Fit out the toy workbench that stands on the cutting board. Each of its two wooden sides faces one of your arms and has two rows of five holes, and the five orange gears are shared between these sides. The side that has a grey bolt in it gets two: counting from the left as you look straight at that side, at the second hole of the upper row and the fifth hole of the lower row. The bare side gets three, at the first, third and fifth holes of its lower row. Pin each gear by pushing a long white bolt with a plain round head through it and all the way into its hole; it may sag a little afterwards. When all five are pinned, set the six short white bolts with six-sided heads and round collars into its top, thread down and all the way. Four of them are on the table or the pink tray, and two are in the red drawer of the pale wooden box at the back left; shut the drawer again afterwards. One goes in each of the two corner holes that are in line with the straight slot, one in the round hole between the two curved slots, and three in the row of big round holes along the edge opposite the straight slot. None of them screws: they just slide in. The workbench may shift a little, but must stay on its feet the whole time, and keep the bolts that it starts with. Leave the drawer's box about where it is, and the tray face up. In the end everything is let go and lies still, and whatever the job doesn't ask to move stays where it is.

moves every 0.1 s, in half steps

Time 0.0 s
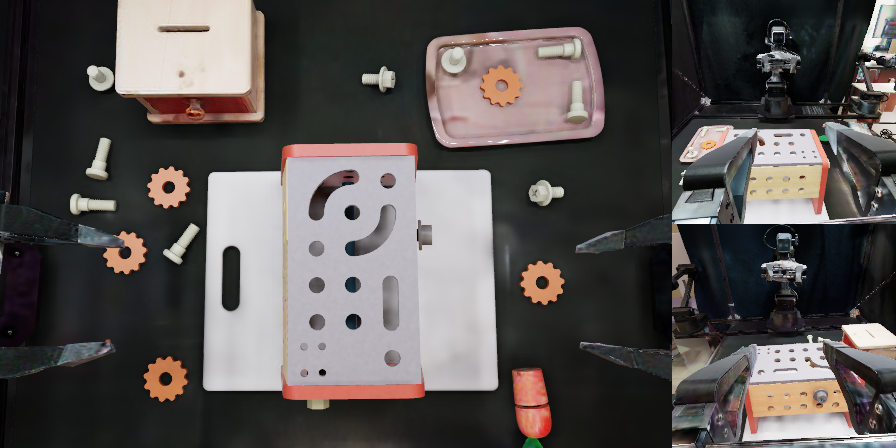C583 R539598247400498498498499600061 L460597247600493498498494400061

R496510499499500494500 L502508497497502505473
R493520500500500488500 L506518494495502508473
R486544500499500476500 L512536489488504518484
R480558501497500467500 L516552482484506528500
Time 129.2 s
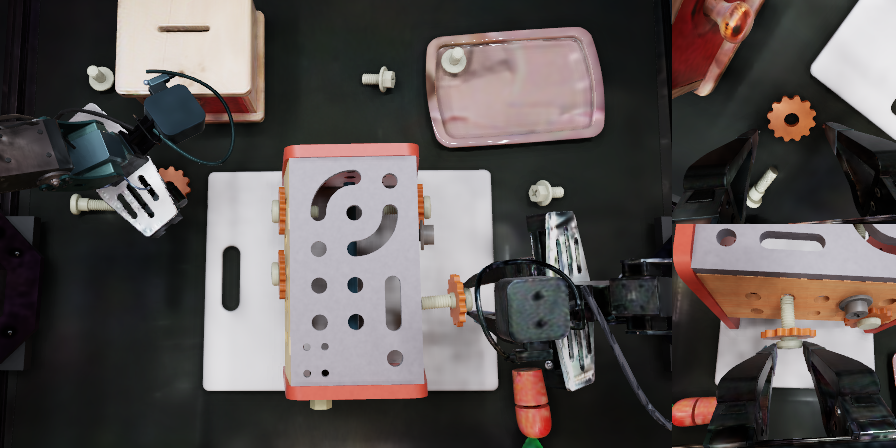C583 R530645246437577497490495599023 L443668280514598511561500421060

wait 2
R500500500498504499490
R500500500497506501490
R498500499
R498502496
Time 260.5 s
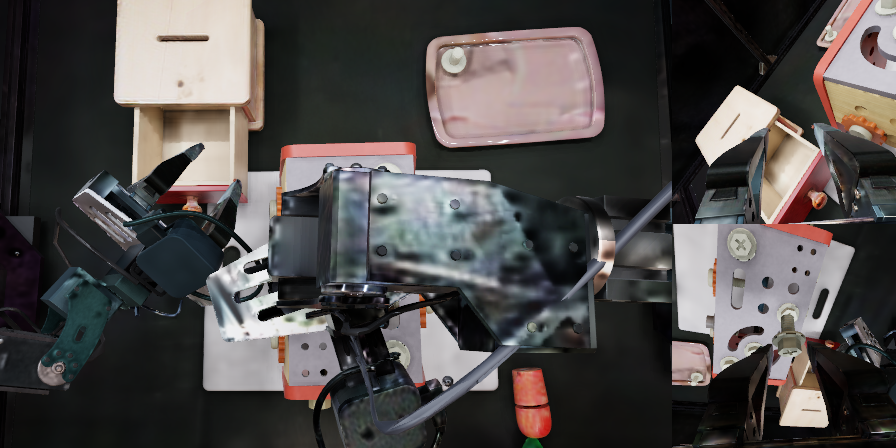C583 R495615249494600497405493469031 L468634278547541578563547438039

R492494483544500505490 L488528478473474480500
R491498485545500508490 L488526475473474480500
R489506483544496509490 L486526474474472481500
R489512483546494511490 L486526474474472481500
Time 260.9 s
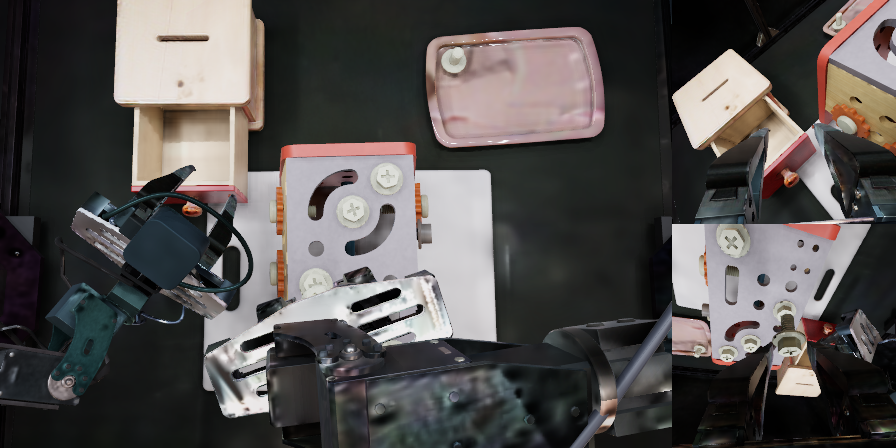C583 R493617246491597522406499467031 L466639274539549578578528444039

R490516482542490513490 L485526471476472482500
R492516483539488513490 L484526470476470482500
R494520487528490511490 L482526469476470482500
R497524493518494509490 L480526468476468482500
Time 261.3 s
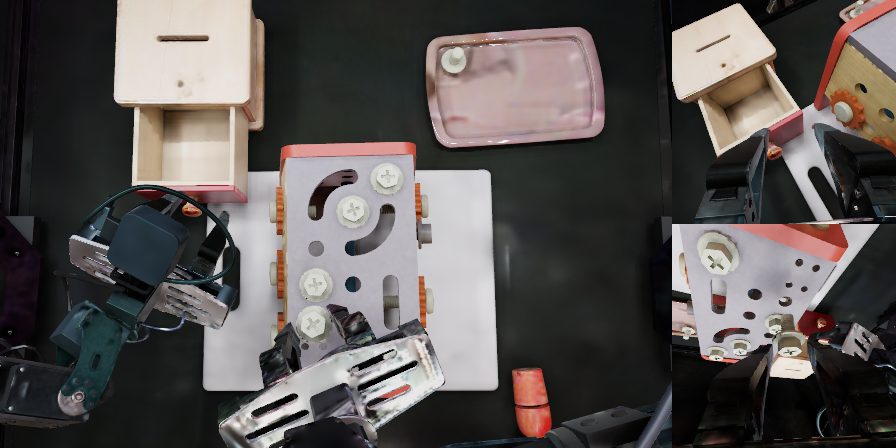C583 R492623242485591539408502461031 L462644269529557577590510458039

R500518500510496507490 L480526465478468483500
R501510503506498506490 L480526465479468484500
R501498503503500507490 L479526463479468484500
R499488504 L477526461481466485500
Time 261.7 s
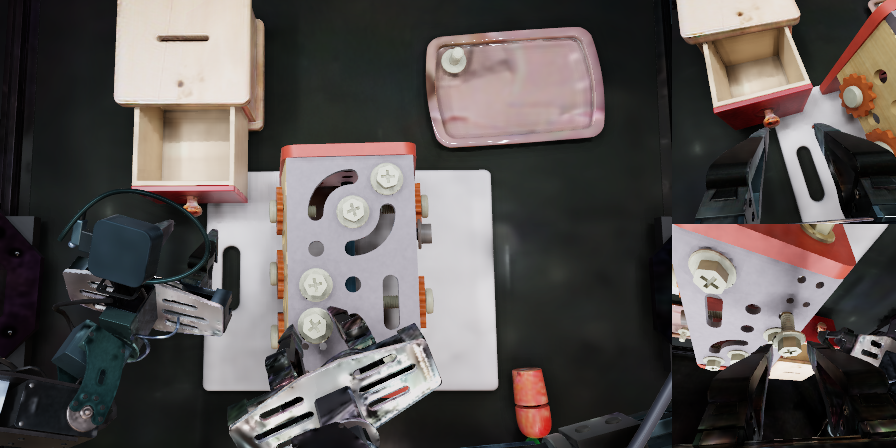C583 R492627241483589541408502460031 L458648263520564574597496478039

R499482504 L479528467483468486500
R499482504 L480530472484470487500
R499484504 L487534494489478491500
R499484504 L495534508493488496500
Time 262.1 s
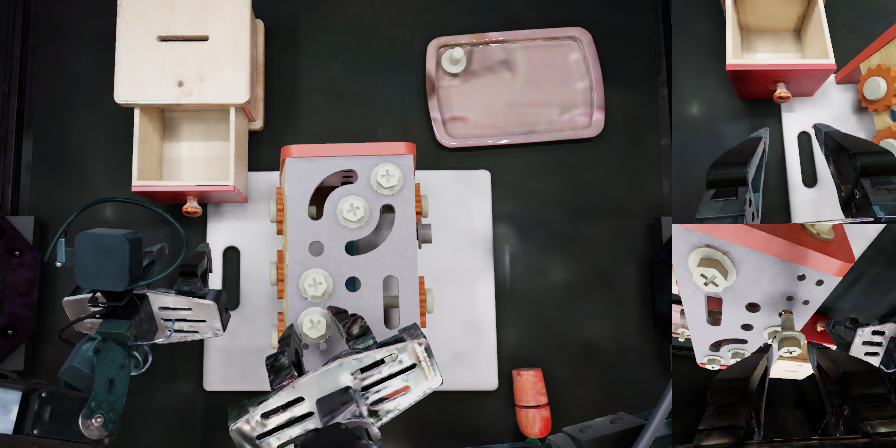C583 R492626241482589542408501460031 L456653259512570571599487496039

R501486503 L498532518498494499500
R502494501 L496530521499496502500
R499498502 L494520517
L493518515
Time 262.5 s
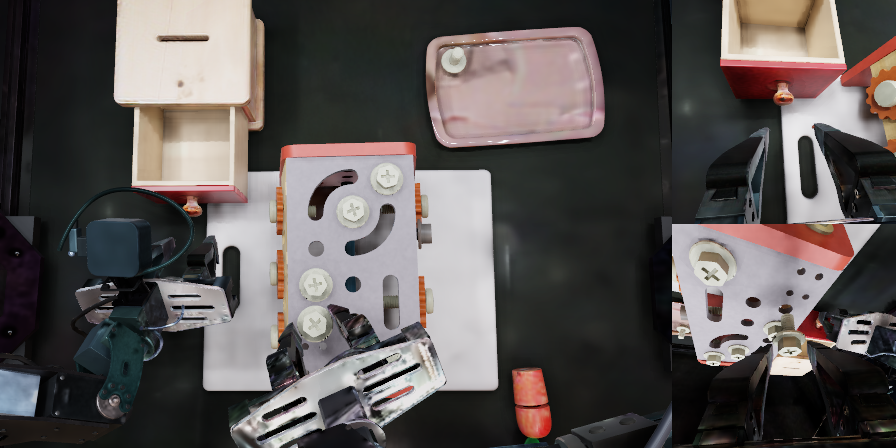C583 R492625242481589542408500460031 L456657262511571570599486499039

L495516516
L495518516
L494516517
L494516517
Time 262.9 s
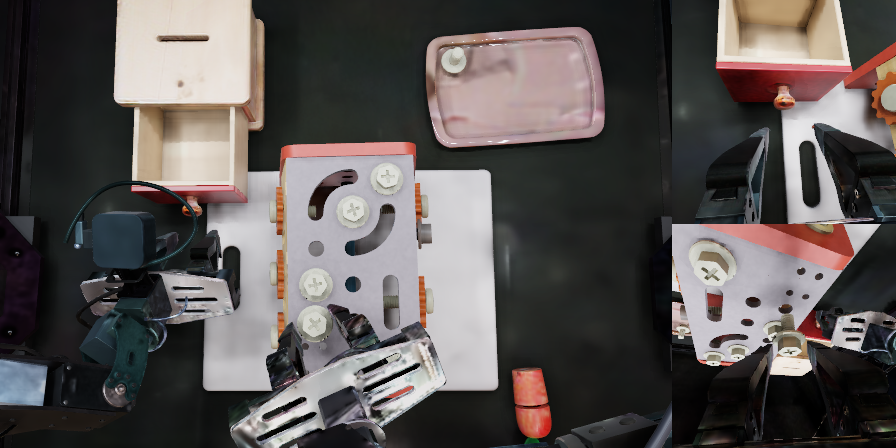C583 R492625242481589542408500460031 L457659264511571570599486499039

L493514515
L493510510
L491506506
L492506505
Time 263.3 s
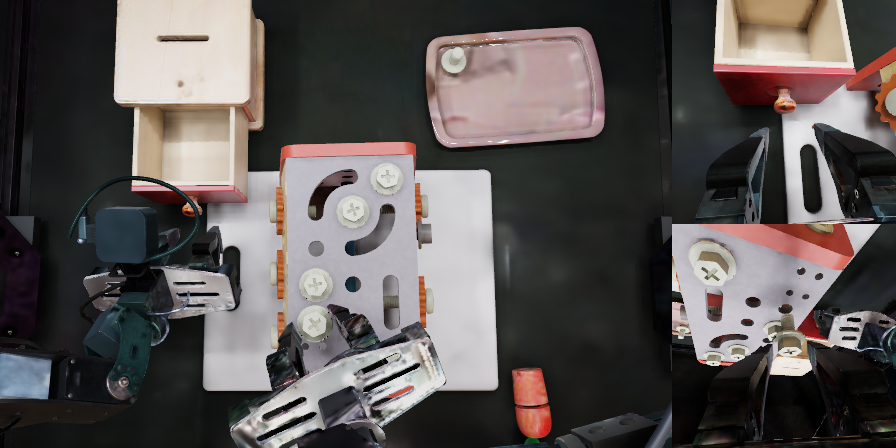C583 R492625242481589542408500460031 L457660265511570570599486499039

L494504506
L492504505
L493504503
hold
hold
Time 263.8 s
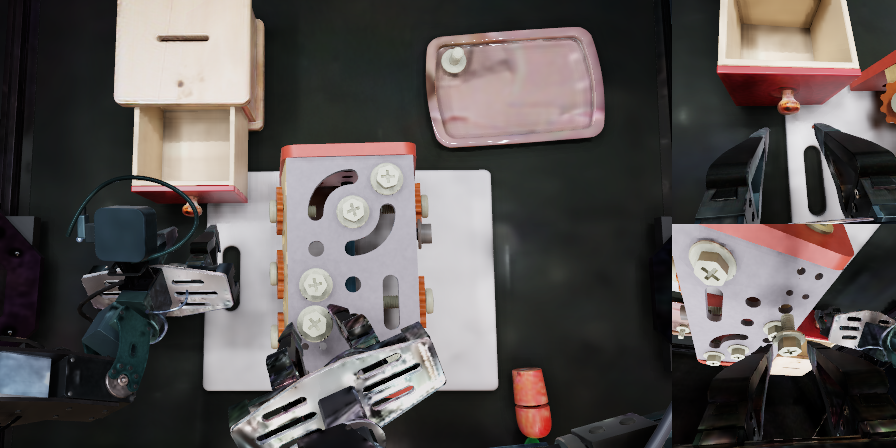C583 R492625242481589542408500460031 L456661265511570570599487498039

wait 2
R500502500
R501504498499500497490
R499508497
R499510497501500496490
R498516499
R497520498
R497516498501500496490
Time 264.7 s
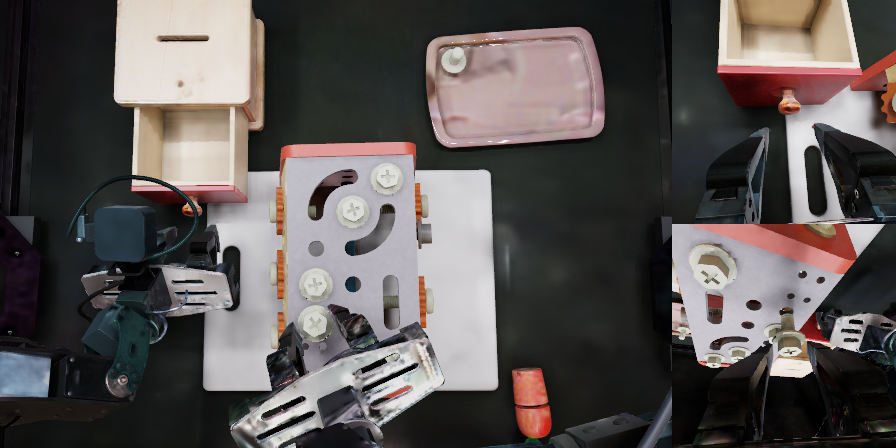C583 R492626242483589542408501460031 L456661265511570570599487498039

R498516499
R498512499
R498508499
R498506499
R498506499
